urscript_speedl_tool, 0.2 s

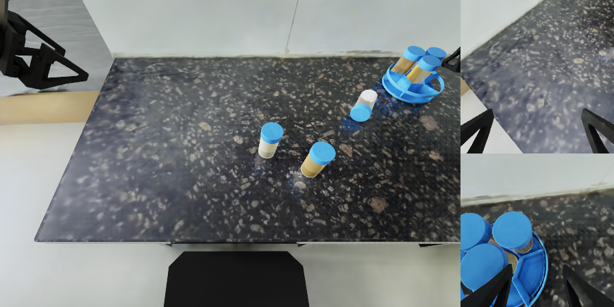R 614 357 486, 9 72 69, 99 0 -14, 56. L -304 247 340, 48 75 47, 70 -1 -71, 99. Base. Camera 458, 0 87 50, 100 0 0

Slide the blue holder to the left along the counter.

speedl(in_tool([-0.075, 0.023, 0.084, -0.05, -0.22, 0.05]), a=5) # right
rq_move(111) # right
speedl(in_tool([0.000, 0.000, 0.000, 0.00, 0.00, 0.00]), a=5) # left
rq_move(2) # left
set_base([0.000, 0.000, 0.00])
